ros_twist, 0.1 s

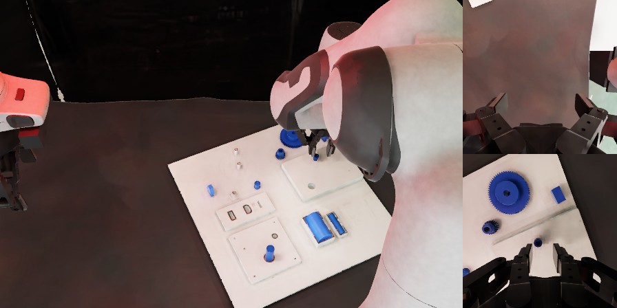R 537 -272 67, 0 -1 -100, -2 -100 1, 27. L 324 256 289, -3 -3 -100, -100 -5 3, 85. Camera -128 -50 961, 59 -2 -81, -4 -100 0

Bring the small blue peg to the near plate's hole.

right_twist: {linear: {x: 0.001, y: 0.004, z: 0.002}, angular: {x: 0.00, y: 0.00, z: 0.00}}
right_gripper: {position: 0.028}
left_twist: {linear: {x: 0.000, y: 0.000, z: 0.000}, angular: {x: 0.00, y: 0.00, z: 0.00}}
left_gripper: {position: 0.085}
